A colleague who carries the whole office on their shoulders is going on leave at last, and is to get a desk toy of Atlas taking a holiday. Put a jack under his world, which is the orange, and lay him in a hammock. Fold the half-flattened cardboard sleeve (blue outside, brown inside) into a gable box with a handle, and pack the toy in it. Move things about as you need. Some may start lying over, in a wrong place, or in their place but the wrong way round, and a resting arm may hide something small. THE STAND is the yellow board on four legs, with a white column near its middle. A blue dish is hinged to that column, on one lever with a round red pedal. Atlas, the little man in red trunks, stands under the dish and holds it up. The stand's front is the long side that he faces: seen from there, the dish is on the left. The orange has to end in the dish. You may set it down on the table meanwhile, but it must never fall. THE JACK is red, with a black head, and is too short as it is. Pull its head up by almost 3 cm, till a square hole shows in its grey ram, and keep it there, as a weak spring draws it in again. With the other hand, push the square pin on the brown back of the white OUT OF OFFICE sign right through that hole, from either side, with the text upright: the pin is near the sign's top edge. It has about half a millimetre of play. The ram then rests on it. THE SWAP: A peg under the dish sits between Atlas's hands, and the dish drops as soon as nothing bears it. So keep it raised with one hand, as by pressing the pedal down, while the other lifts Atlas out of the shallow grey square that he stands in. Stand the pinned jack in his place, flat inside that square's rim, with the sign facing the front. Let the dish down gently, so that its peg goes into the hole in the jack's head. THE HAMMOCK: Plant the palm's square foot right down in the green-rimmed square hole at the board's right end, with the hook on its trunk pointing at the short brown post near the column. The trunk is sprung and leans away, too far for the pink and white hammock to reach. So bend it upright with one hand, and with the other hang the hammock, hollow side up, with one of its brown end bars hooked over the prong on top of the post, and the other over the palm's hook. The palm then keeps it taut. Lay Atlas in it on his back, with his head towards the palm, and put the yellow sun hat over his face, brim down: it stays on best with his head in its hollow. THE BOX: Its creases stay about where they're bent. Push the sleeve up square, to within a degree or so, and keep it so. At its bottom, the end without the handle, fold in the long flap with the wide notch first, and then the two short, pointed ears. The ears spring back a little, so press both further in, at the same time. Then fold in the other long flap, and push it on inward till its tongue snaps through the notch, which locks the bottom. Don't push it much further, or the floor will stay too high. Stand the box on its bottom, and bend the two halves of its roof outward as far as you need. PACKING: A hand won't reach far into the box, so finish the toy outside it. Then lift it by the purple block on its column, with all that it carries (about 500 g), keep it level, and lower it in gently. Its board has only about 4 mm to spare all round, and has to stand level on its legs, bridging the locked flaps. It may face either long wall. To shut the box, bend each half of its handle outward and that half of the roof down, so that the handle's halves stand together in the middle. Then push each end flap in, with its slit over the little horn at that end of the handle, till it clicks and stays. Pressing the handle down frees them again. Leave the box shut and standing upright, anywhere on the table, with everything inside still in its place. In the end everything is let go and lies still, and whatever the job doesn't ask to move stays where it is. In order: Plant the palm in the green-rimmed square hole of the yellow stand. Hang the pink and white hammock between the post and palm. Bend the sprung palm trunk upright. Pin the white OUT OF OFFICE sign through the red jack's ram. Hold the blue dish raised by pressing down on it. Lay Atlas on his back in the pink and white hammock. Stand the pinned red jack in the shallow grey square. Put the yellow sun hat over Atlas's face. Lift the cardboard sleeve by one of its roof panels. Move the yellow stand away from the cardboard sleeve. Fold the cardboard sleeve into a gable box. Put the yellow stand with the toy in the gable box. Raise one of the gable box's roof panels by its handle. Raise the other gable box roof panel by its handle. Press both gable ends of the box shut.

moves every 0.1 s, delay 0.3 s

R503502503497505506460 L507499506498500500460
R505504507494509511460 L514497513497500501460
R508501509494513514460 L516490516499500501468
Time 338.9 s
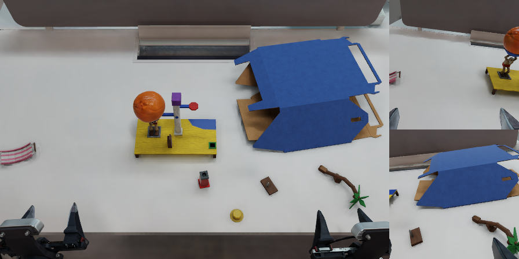C558 R572679312490515598599511508089 L424675313500511599599488502089

R509497510496514515472 L515484517501499500487
R509497509496514516485 L516485516500499500500
R508498509496514516495 L516487516500499500500
R507498510495514516500 L516489517499499499500
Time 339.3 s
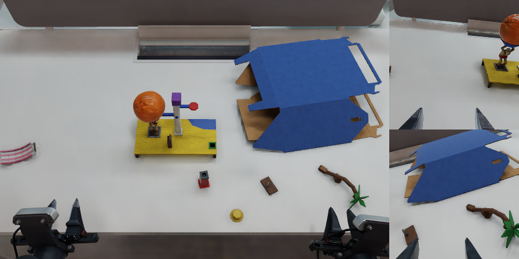C558 R574683314500525597597523494036 L430677317501519598600490501045

R508499510495513516500 L517489517499499499500
R508499509495513516500 L517489516499499499500
R507501509495513516500 L516490516498499500500
R507502508494514516500 L516491516498499500500
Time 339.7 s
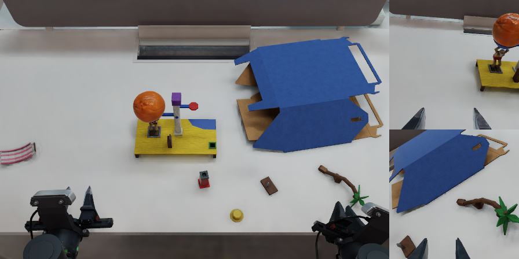C558 R576684317512537592587540473026 L437675324501524597600492501043

R507503508493514516500 L517492516498500500500
R508504508493514516500 L517493516497500500500
R508504507493514515500 L517492516497500499500
R507505507493513515500 L517494516497500500500
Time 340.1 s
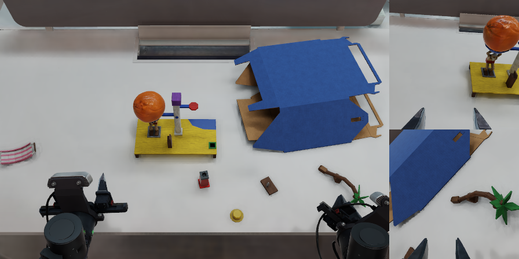C558 R578686321518548586572552455026 L444673331501529596600494501043

R507505507493513515500 L517495515496500500500
R506505507493513516500 L517495515496499500500
R505505507493513516500 L517495515496499500500
R505505506492513516500 L517496515496500501500
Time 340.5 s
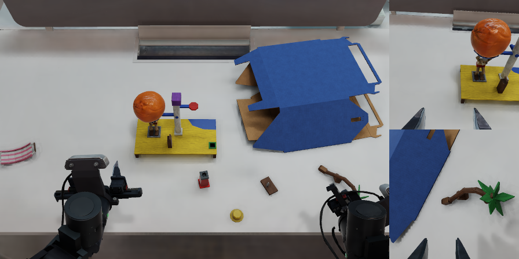C558 R581688323522559578555558440026 L450671336501532595600494500043

R506506506492512515500 L516495514496500501500
R506506506492512515500 L516495514496500501500
R505506506492513515500 L516496515496499501500
R504505506492513515500 L517496515496499501500
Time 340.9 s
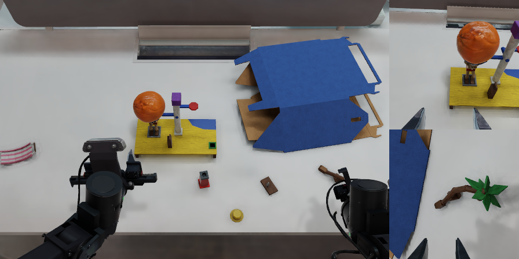C558 R583690327522571567532560427026 L457670343502538593600496500043

R505505505492513515500 L517496515496500501500
R505505505492512516500 L516495514496500501500
R504505505492512516500 L516496514495500501500
R504506505492513515500 L517496514495500500500
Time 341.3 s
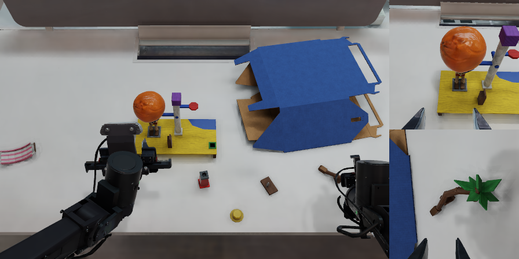C558 R585692330519581556508555417026 L464669349501543590600498500043

R504506504492513515500 L517496514496500500500
R504505504492513515500 L517496514496500501500
R504504504492512515500 L517496514496500501500
R504505504491512516500 L517496514495500501500
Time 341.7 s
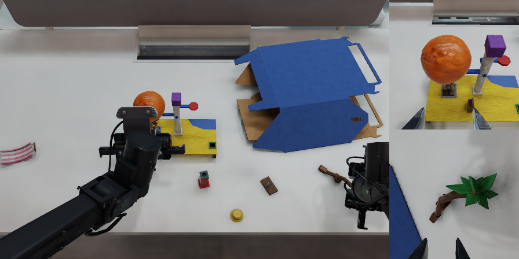C558 R587694333511589545485546413026 L471667355501548588600499499043

R503505504491513516500 L517495513495500501500
R502505504491513516500 L515496513496500501500
R502504504492512515500 L514498512496500501500
R501502500494508510500 L508499507
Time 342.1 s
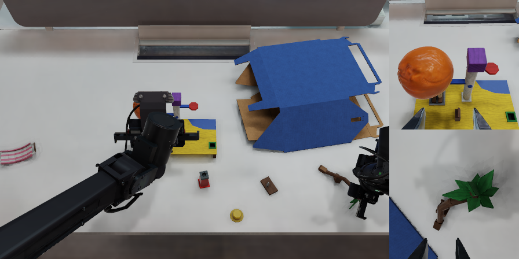C558 R590696336500594535463532413026 L478666362501553585600500499043

R500502500494508510500 L506500507
R501502502494509511500 L506500509498500499500
R501502501495507510500 L506500508
R499504499496505507500 L504500505
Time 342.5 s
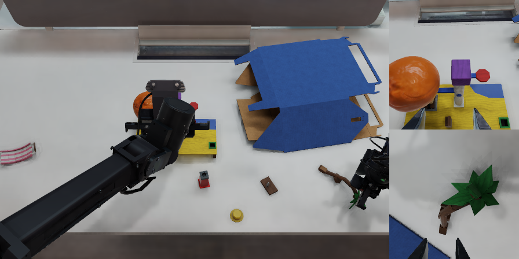C558 R591697339490596527447518417026 L482666366500556583600502499043

R497505500496503506500 L503499505
R497506500497503505500 L503498505499500500500
R497505500498503504500 L502498505
R498505501498503504500 L502499504
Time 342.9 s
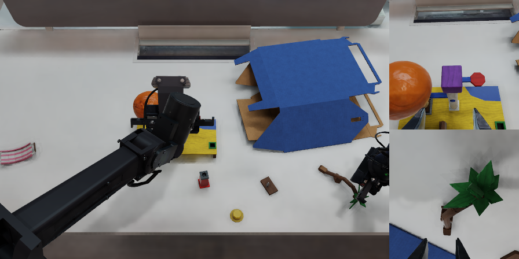C558 R592699340483596523439508421026 L485667369500557582600502498043

R498506501498502504500 L502499504
R498502500498501503500 L501498503
R498499499 L500497501
R498498498 L500497500
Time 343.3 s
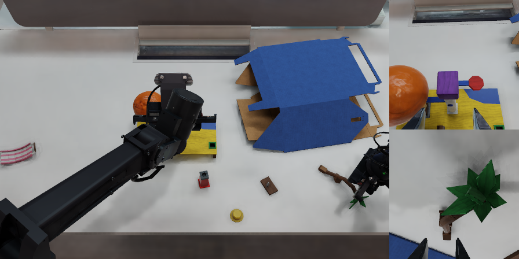C558 R592702341480596521436503424026 L486667371500558581600502498043

R497499497 L500497500
R497499497 L500497500
R498499498 L500497500
R498498498 L500497500
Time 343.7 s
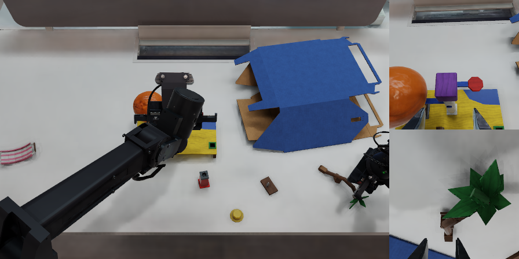C558 R592702342479596521435503424026 L486667371500558581600502498043

R498498497 L500498500
R497498497
R497499497
R497499497
R498499497
R498499497
R497498497
R497498497
R496501498
R495504498500500502500
R494506499
R494506499500500503500
R494506500
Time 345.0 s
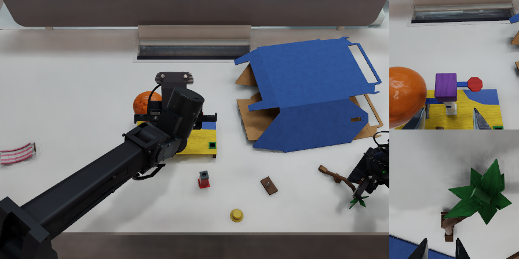C558 R592703342479596521435503424026 L486667371500558581600502498043

R495505499
R496502499
R497500498
R497499498
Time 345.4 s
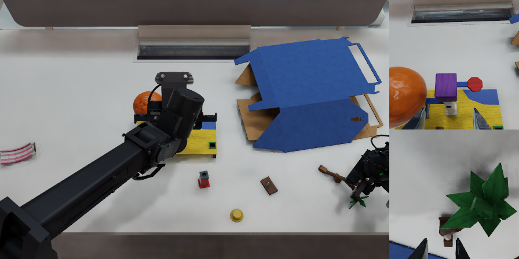C558 R591705342478595522435502424026 L486667371500558581600502498043

R497499498
R497499498
R497499498
R497499497
R497499498
R497499498
R497499498
R497499498
R497499498
R497499497
R498499498
hold
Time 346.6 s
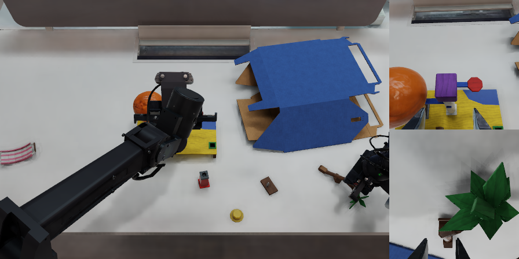C558 R590706342477595522435502424026 L486667371500558581600502498043

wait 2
R499501500 L500504509
R499503501 L499509519
R498509503 L499514521
R498514504499500499500 L501517517
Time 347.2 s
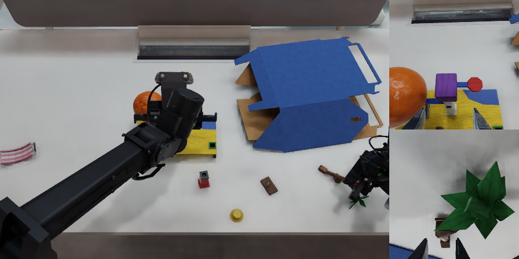C558 R590706342477595521435501424026 L486667372501558581600501498043

R498512504 L503511512
R500508503 L503506508
R502504501 L502504505
R502503500 L501503503
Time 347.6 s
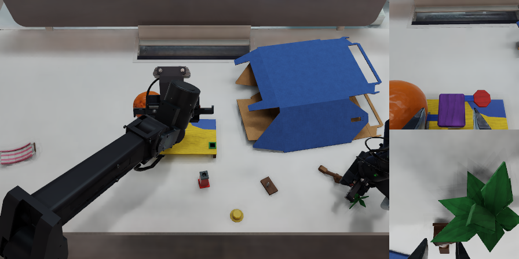C558 R589708343477595521435500424026 L485670378500559581600501500043

R502503500500500498474 L501503502500501500460
R502502500500500498474 L502503501500501500460
R502502500500500499489 L501504501500500501472
R501502499499500499490 L502504501500500500479
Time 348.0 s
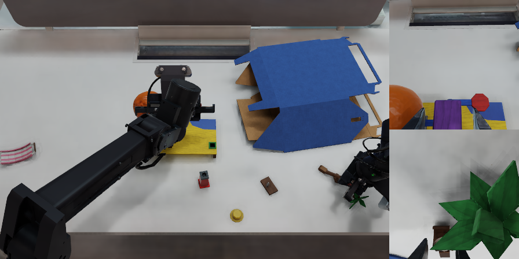C558 R589709344477595521435501424019 L485671379501558581600501499036

R501502499499500499490 L501504501500500500479
R501502499 L501503501500500501479
R501487499 L501496504503500500490
R500472498 L501489506505499499490
R494471498504496496490 L500475506506499498490
R488478498507491493490 L498461506506500498490
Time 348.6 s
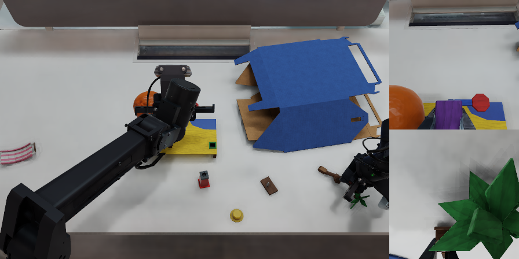C558 R589709343478595520435501424011 L485671379501558581600501499022

R489489498505491493490 L498460506506500498490
R488491500507490492490 L491469504507507499490
R485490500509488490490 L485480503506513500490
R482489501511486488490 L483485503506517501490
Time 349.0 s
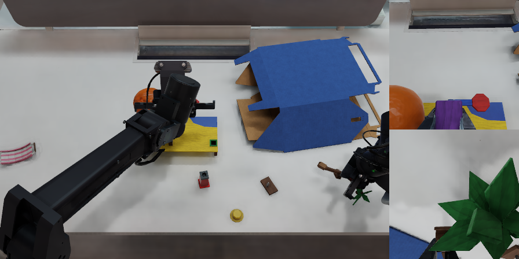C558 R585701343481595523440507420011 L485666380502558581600500498022

R482488502512485488490 L485484502507518501490
R483489502512485488490 L490482500508519500490
R483488502512485488490 L493481499508520500490
R482488502512485488490 L495482497508520500490
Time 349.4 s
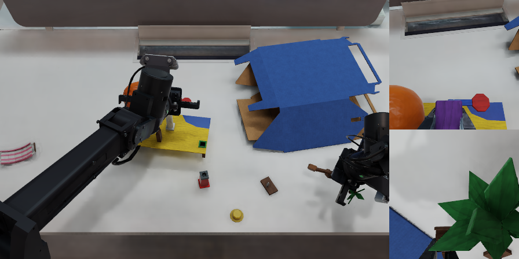C558 R579698341487595530455521413011 L479664379514559580598499483022

R483488503512486488490 L495483495508520500490
R483488503512486488490 L496484494508520500490
R483488503512486487490 L497485492508520500490
R482487503512486487490 L500486489508521500490
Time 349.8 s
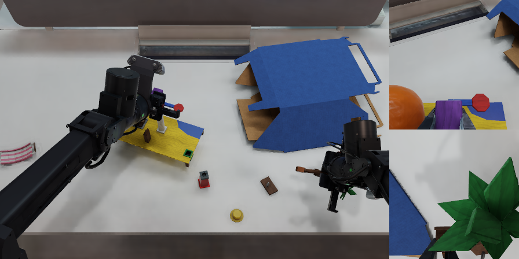C558 R571694340493591540476537410011 L474664376533558574592499460022

R482487503513486488490 L501487487507521500490
R482487503513486488490 L503488484506522500490
R482486503513485488490 L503489482506522500490
R482486504512485488490 L505494482506521500490
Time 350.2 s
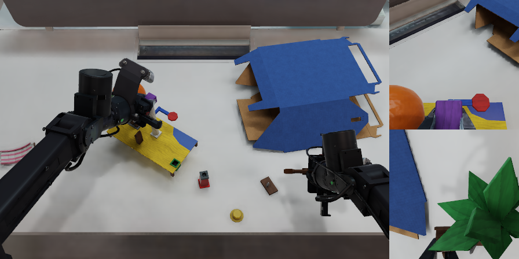C558 R563691339497586550499550414011 L471663372548557566581500441022

R482486504512486488490 L506499483506519499490
R482486503513486488490 L507503490506513499490
R482486503513486488490 L506505496505508498490
R481485504513486488490 L506501501506505497490
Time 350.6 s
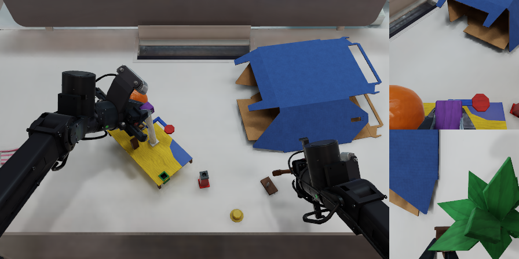C558 R554688339497579561526560424011 L471665364563558552564501423022

R481485504513486488490 L506498504507504497490
R481485503514486488490 L505499504505503498490
R481485503514486488490 L504501502503503499490
R480485503514486489490 L502503501501502500490
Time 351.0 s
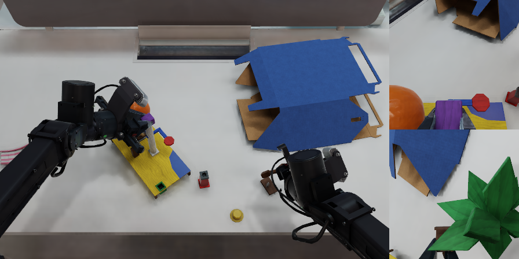C558 R547685338494572569546563438011 L471669362564558550561501421022

R480484503514486489490 L501505501500501500490
R480484503513486489490 L501504501500501500521
R480484503514487489490 L501504501501501500521
R480485503514487489490 L501504501501501500516
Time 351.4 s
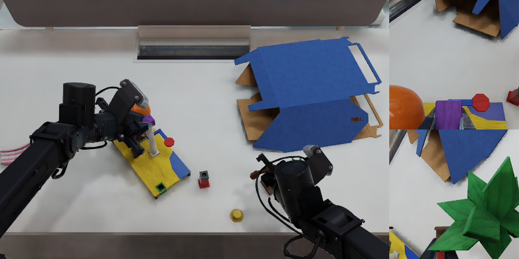C558 R538682337488562578567563460011 L471671362564558550561501421022

R480485502514486489490 L501504500
R479484502513486489490 L501504500
R479485502513486489490 L501504500
R479486502513486489490 L496499496
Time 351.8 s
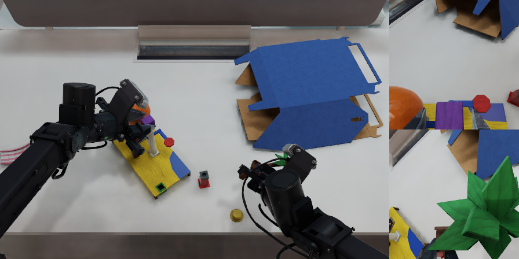C558 R530678337481553582581557483011 L471671362564558550561501421041

R478487501513486489490 L490495492
R477487501513485489490 L487491489
R477487501513485490490 L488491487
R477487500514485490490 L489492486499503500500
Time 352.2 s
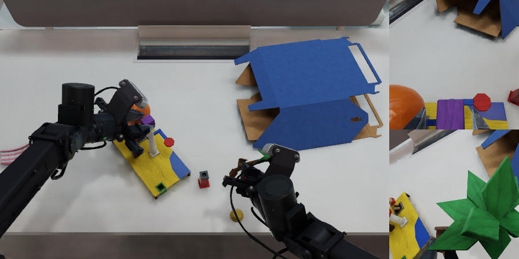C558 R524675336473547584588547502011 L470670362564558551561502421041

R477487500514485490490 L488492486498503500500
R477487500513485490490 L494496491
R477488500513485490490 L500499495
R477488500513486491490 L503501497
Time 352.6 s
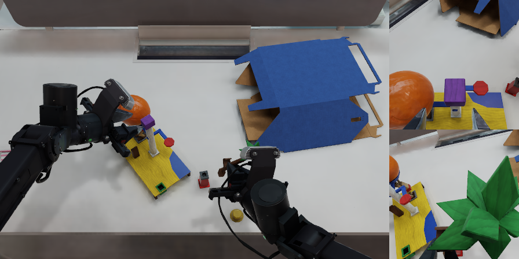C558 R514673335461539583591530528011 L463665357563558551561502421041

R479488500512487493490 L503501498
R484488501510490495490 L503501498
R487491501509492496490 L503501498
R489493502508494497490 L503501498
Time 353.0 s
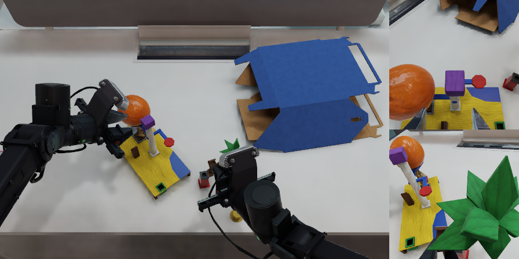C558 R508673334452537580588516545011 L462664357563559550561502421041

R490494502507495498490 L503501498
R491494501507495499490 L502501499
R490494501507495499490 L501502499
R490495501506495499490 L501502499
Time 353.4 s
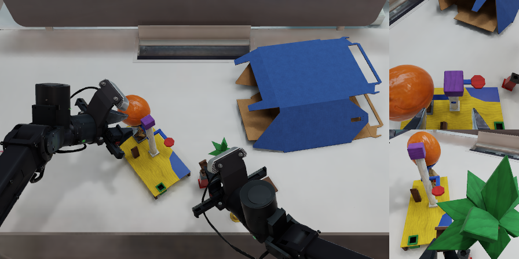C558 R503673334447535577584506554011 L463664357564559550561501420041

R494495501505496500490 L501502500
R496493502504498501490 L501502500
R498492502503499502490
R499493502503500502490
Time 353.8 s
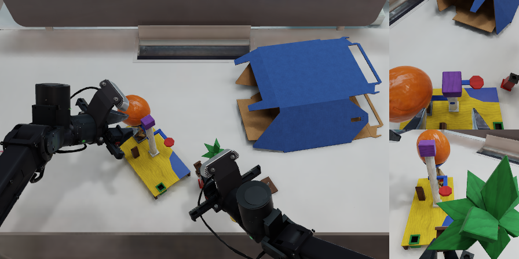C558 R501674334444534576580501559011 L463664356565558549560501420041

R499492502503500502490 L500502500
R499492502503500502490
R499493502503500502490
R499493503503500502490
R499492502503500502490
R499493502
R499493502
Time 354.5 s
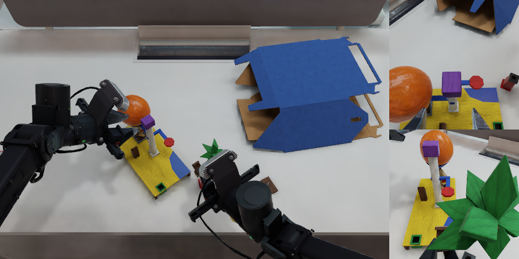C558 R500674334443533575580500560011 L463664356565558549560501420041

R499493502
R500493502
R499493502
R500494502
R500495502
R500495501
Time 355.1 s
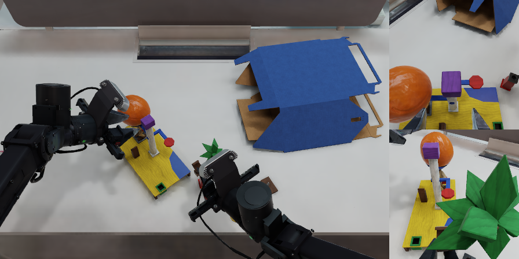C558 R500673334443532575580500560011 L463665356565558549560501420041

R499495501
R499495501
R500495501
R499495501
R499495501
R500495501
R499495501
R487503502501499502490 L490500494
R474511502500499503490 L480500488
R479507501500499503490 L484498490
R480504503501500505490 L485497489
R475505505501500506490 L482498487
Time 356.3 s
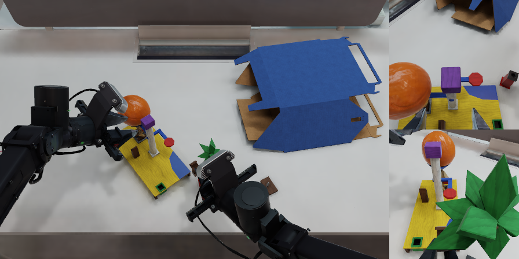C558 R497676334442533575579500561011 L461665355565559549560500420041

R480505503501499504490 L484498490
R483503502501500504490 L486498490
R483502504502500505490 L486499489
R483505502501500504490 L485499489
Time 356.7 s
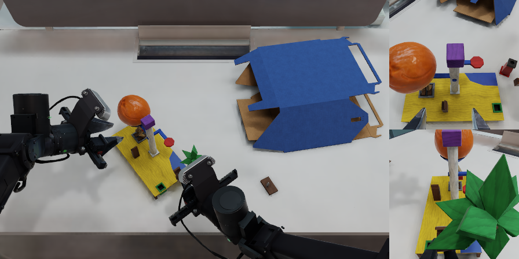C558 R489682334440533573578503563011 L454665351565558549560501420041

R489501502501500503490 L490498492
R491499503501500503490 L492498492
R492499503501500504490 L492498493
R493501502501500503490 L492498493
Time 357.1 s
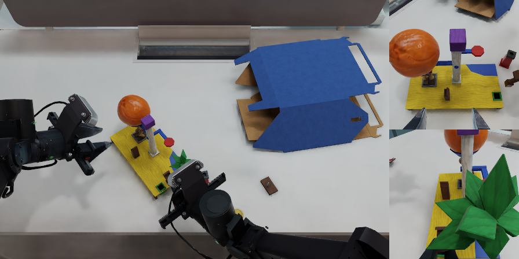C558 R483686334438533572577505564011 L449665348565558549560501420041

R493499502502500503490 L493499494
R494498502502500503490 L494499494
R494499502501501503490 L494498494
R494499502501501503490 L494498494
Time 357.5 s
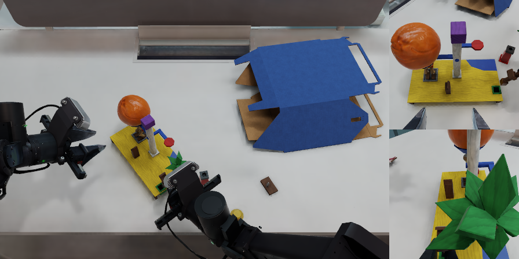C558 R480689334438532571576506564011 L445665346565558549560501420041

R496497502 L496498495
R498495503 L499499496
R499493503 L500498497
R499494502 L500498498
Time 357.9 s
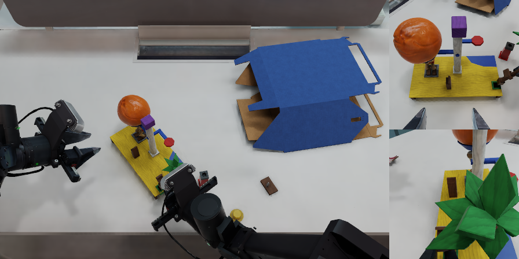C558 R479691334437532571576507564011 L443665344565558549560501420041

R499494502 L500498498
R499494502 L500498499
R499494502 L500498499
R499494502 L500498498
R499495502 L500498499
R500497501 L500498499
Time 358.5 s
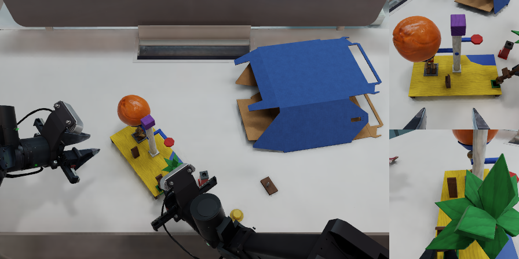C558 R479691334437531571576507564011 L443665344565558549560501420041

L500498498
L500498499
L500498499
L500498498
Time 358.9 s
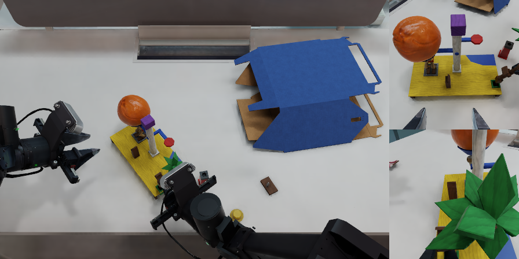C558 R478690334437530572577507564011 L443665344565558549560501420041

R500502500 L488505502498501506475
R500504500500499501490 L475513506495503511475
R500506500 L471517506494503512486
R500507499 L470520504493503513500
R500506499 L469519505493504514500
R500505499 L471518504494504514500
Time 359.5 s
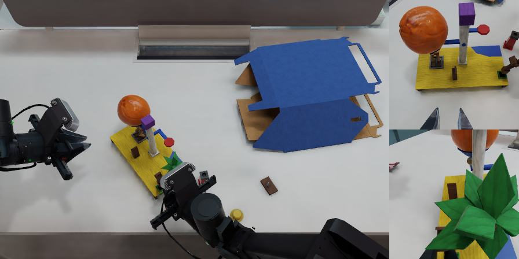C558 R478690334437529572576508564011 L438668346562564546558502418018

R500504499 L470519503493504514500
R500503499 L468519505493504514500
R500503499 L470517504493503513500
R500505499 L470517503493504513500
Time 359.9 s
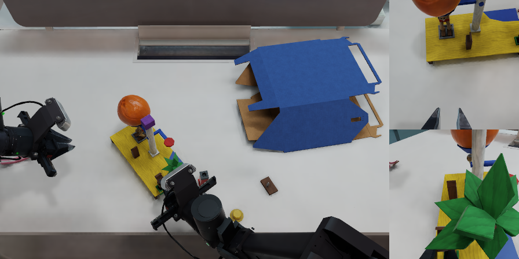C558 R478691334437529572576508564011 L427674349553576537553504415017

R500505499 L468518504492504514500
R500504500 L470517502493503513500
R500504500 L470517501492504513500
R500505500 L468517504492504514500
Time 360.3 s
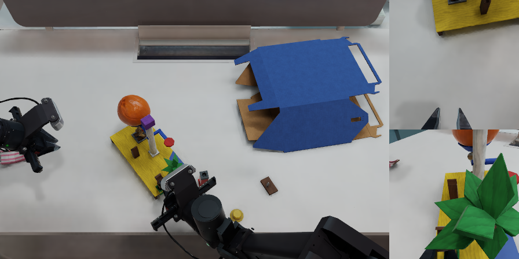C558 R478692334436529571576508564011 L414682352541587527547506412017

R501504500 L470517502493503513500
R500504500 L469516501492504513500
R500504500 L467516504492504514500
R501505500 L470516502492503513500
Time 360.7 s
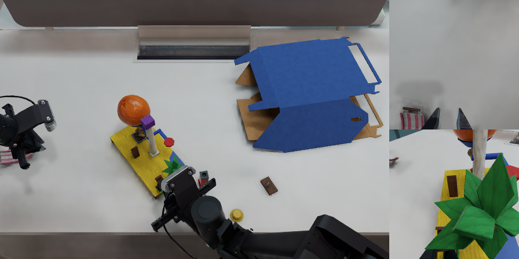C558 R478693334436529571576508564011 L405688354530593520542506410017

R501505500 L470515500492503513500
R501505501 L471513501493503512500
R501504501 L472512501493503511500
R501503500 L479509498494502509500
